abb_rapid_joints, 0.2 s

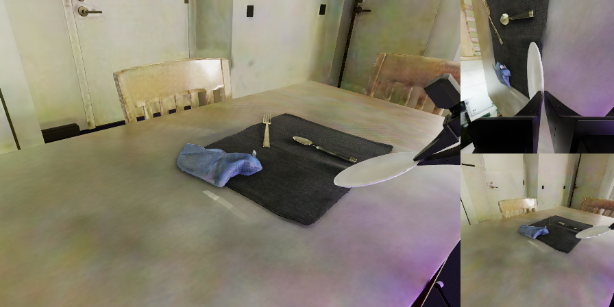R joints -2 67 31 -14 -11 79, 307 21 117, 65 16 -74, -73 -16 -67, 2. Camera 194 512 331, 66 -58 -47, -64 -77 3
MoveAbsJ [-2.3,67.1,31.4,-13.6,-10.8,78.8], vmax, fine, tool0;
g_MoveTo 2.2;

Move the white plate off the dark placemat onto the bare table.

MoveAbsJ [-3.5,63.6,28.9,-14.8,-11.4,77.7], vmax, fine, tool0;
g_MoveTo 0.0;
